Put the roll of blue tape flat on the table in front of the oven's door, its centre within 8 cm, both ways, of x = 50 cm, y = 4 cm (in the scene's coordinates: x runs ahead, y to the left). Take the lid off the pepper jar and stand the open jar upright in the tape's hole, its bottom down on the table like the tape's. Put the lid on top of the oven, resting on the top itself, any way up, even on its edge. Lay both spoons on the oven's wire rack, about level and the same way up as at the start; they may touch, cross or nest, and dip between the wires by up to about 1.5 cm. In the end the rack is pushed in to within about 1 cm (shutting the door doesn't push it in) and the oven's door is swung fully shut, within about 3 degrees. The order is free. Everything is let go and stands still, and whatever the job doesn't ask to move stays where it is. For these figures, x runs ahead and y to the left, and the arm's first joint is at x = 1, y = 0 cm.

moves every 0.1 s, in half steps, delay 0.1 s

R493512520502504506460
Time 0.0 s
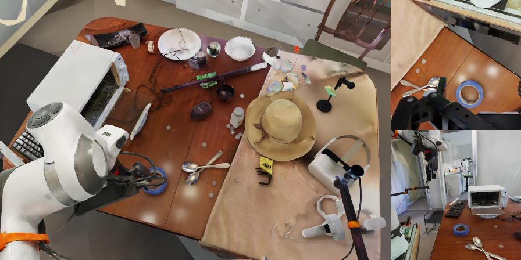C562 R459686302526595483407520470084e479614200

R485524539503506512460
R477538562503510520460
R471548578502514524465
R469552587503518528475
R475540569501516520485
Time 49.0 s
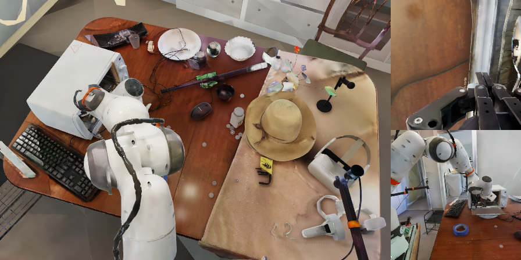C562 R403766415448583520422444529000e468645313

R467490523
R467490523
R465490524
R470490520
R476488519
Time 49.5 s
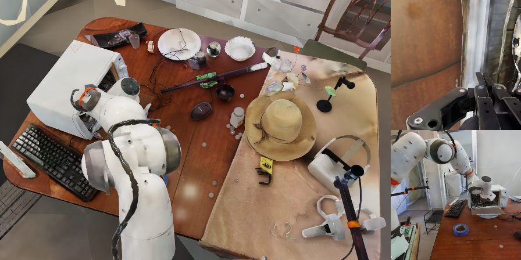C562 R400766416448583520422444529000e466647314

R481488515
R485488514
R485488512
R485488512
R486490510
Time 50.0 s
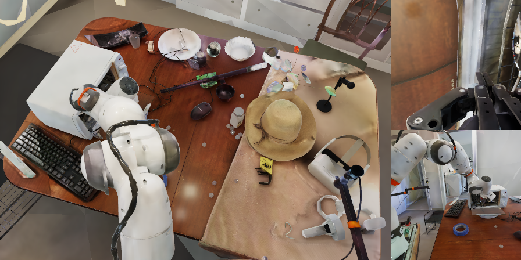C562 R399766417448583521423444529000e465648314

R489492507
R491492504
R491492504
R491492504
R491492504
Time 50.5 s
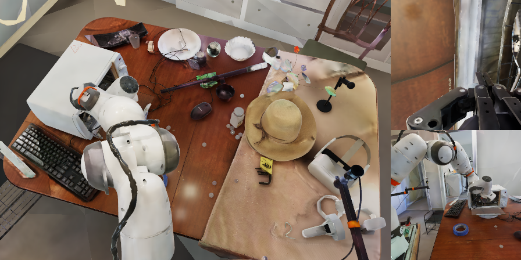C562 R399766418447582520423443530000e466648314

R491492504
R491492504
R491492504
R491492504
R491492504
R491492504
R511486493
R530480482501500504500
R552474463503500505500
R574470445504500507500
R594470424504500507500
R583480424
R584490410502496501500
R581496400504496499500
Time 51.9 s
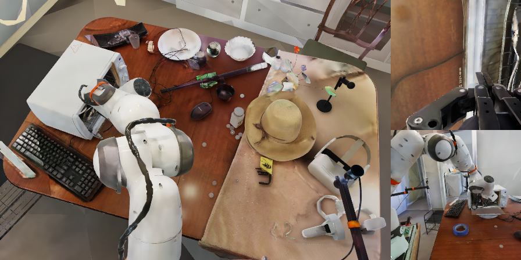C562 R407761415442578522428438531000e475643312

R584498389504496501500
R575500400
R578500397505496497500
R581500392505498497500
R585500382505498497500
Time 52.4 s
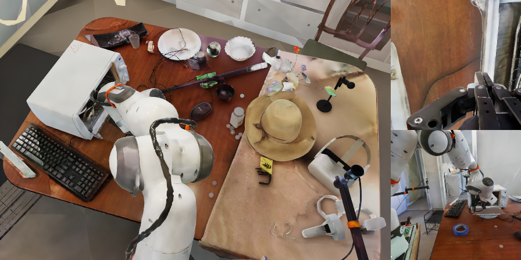C562 R417760405438575523431434530000e485637308

R574502396503496495500
R579502392503496495500
R579502390505496495500
R582502381505496497500
R571504394503496495500
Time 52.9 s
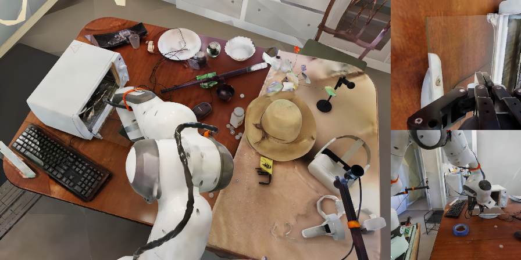C562 R426759394435572525434430529000e495632303

R574514389503494495500
R571522386503494497500
R562524389503494497500
R550544400501494498500
R535564414501494496500
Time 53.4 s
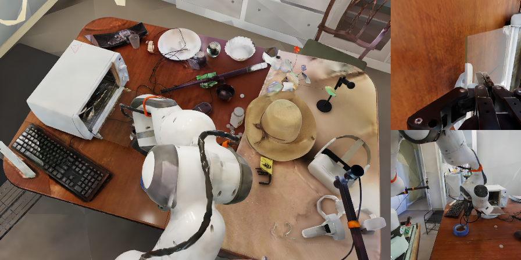C562 R437761384434570527436428528000e503630298

R514576434501494496500
R495588450501494496500
R485578465500496494500
R474562480500496492500
R466544488500496492500
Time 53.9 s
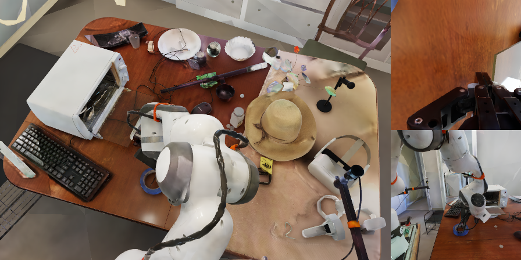C562 R437771378432568526437427527000e507636300

R463528491501496489500
R470506489501498489500
R477488485502498491500
R481460482500496494500
R485440481500498494500
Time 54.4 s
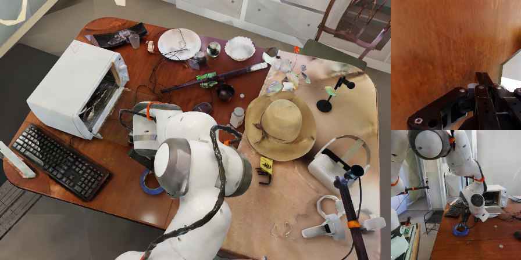C562 R430773381433569526436428527000e505639304

R478412481500498494500
R470392479500496492500
R451380480498494492500
R437378481498494492500
R421390484497494490500
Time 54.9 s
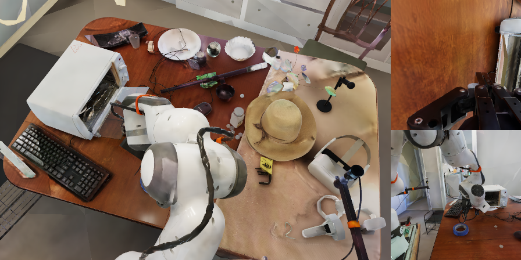C562 R425758386432568528437427527000e500631300

R413406486497494490500
R416432487497494490500
R425452491496496493500
R447472493496498493500
R461490500498498492500
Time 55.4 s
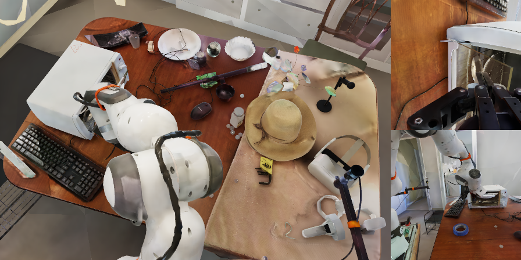C562 R406739390432568526437427525000e487622295

R471502501498500492500
R478508502498500492500
R484514500500500492500
R487518499500500492500
R500524494500500492500
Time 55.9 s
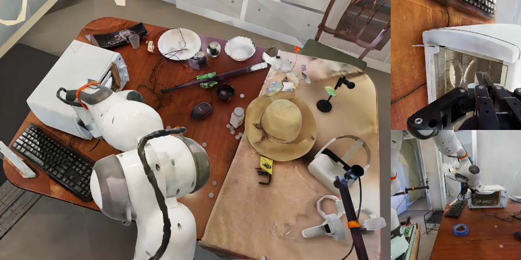C562 R396734393431568525437427525000e481623296

R505528495500500492500
R509530494499502490500
R507530494499502490500
R501528496500502492500
R495524497500500492500
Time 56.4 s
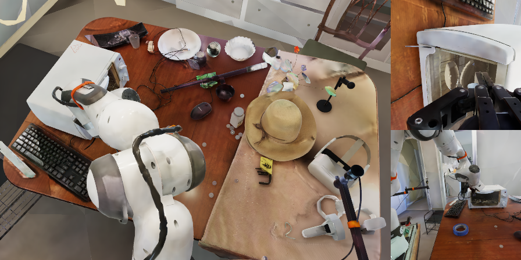C562 R394734394432569525436428526000e480623296

R491522496500500494500
R491522496
R490520494
R490520492
R490520492
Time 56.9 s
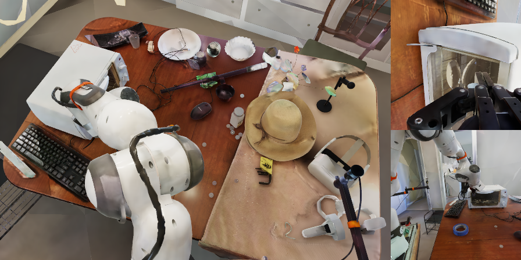C562 R394735395433570525435429526000e479623296

R490520492
R490520492
R490520492
R490520492
R490520492
R490520492
R490520492
R490520492
R490520492
R510520485
R529520478
R556522462497502488500
R581526446494502479500
R596528433491504475500
R608530414488504470540
R610530401487502468540
R612532390487502468540
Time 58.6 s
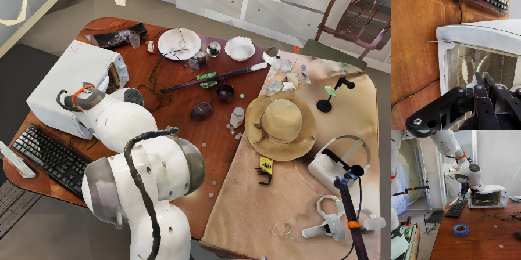C562 R402737392438575524432434530007e479621293

R592528403491502473540
R591530399490502472534
R595532396488504470525
R603536390485504467515
R589530404488504472506
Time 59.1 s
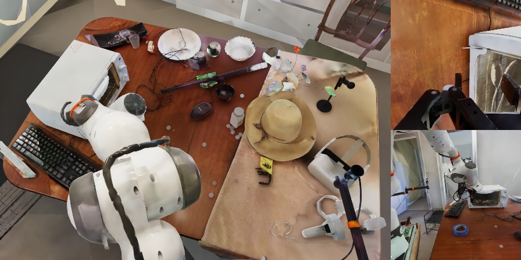C562 R413741382448583521425444535053e476615285

R592528401488504472500
R595530396488504472500
R605534389487504468500
R590528402489502474500
R591526399489504474500
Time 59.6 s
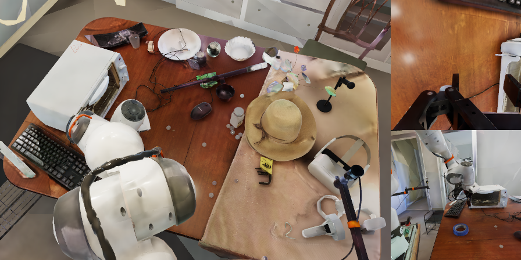C562 R423745371460590517419457540056e474611278

R595528396489504474500
R603532390486504471500
R588526402490504476500
R586534403487504474500
R586542403486504471500
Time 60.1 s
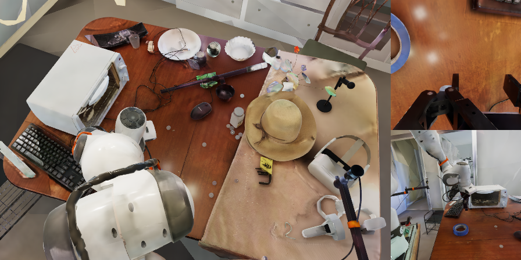C562 R434749361472595512415469544056e473608272

R592554395485504467500
R577546409487504474500
R567558418487506474500
R558568429487506474500
R551580433487506473500
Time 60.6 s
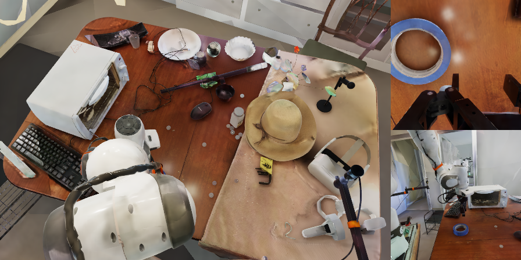C562 R444756352488599506413486548056e474608272

R538572440489504480500
R526572450491502488500
R519564462492500494500
R515558469495500495500
R514554474495500495500
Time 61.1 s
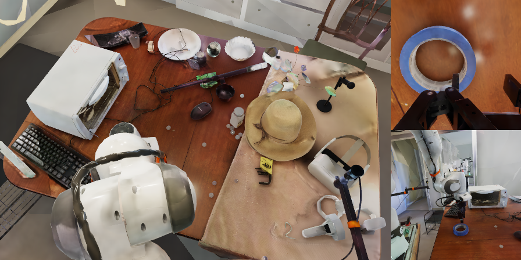C562 R448765348499600502414498550056e474611278

R511542472
R509538473
R509534473
R509534473
R511536470
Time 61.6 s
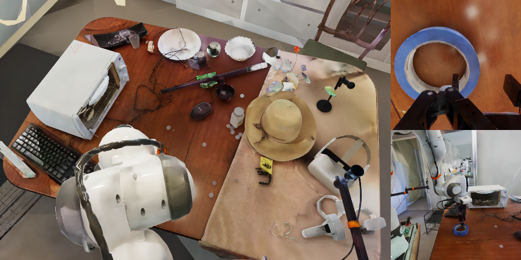C562 R448770348501600501414500551056e473614283

R511536470
R511532470
R509524471
R509518471
R509514471
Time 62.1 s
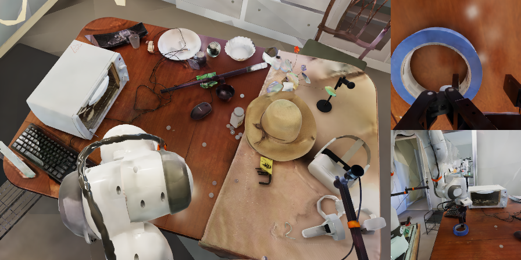C562 R449774348501600500414501551056e472616286

R509514471
R510514468
R508512469
R507508473
R504502484
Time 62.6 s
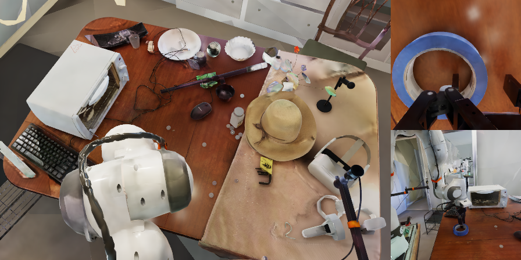C562 R449775346501600500414501551056e472616287

R502498493
R502494499
R502494501
R502494501
R502494501
R502494501
R502494501
R502496501
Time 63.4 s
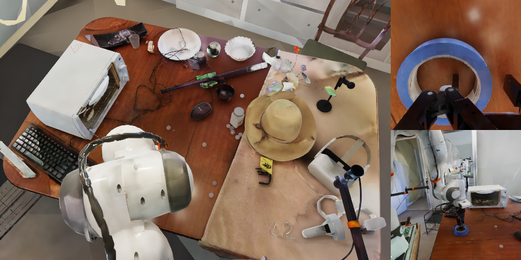C562 R449776344500600500414501551056e473616287

hold
hold
R503500497
R503500497
hold
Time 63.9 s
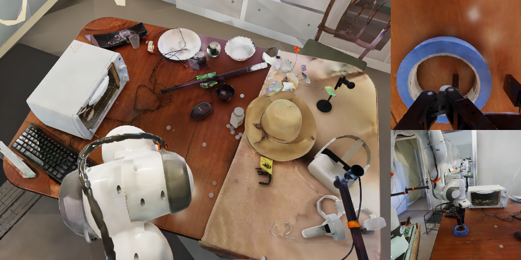C562 R450775344501600500414500550056e473616286

hold
hold
R500500500500500500460
R500500500500500500460
R500500500500500500460
